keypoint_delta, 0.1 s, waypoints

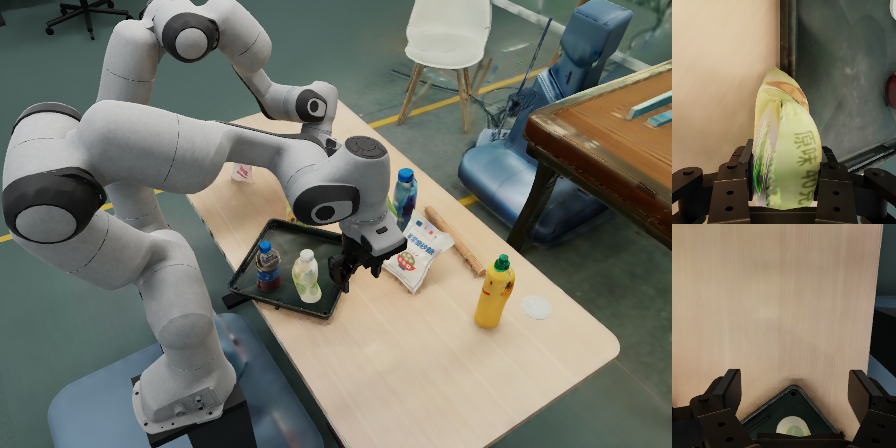R 45 851 731, 0 100 0, -84 0 -53, 66. L -101 1043 1197, -21 77 -61, -25 -64 -72, 30. Camera 1121, 0 69 72, 100 0 0

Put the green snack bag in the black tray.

R500500499503500502496500496 L501481500495496497498502503
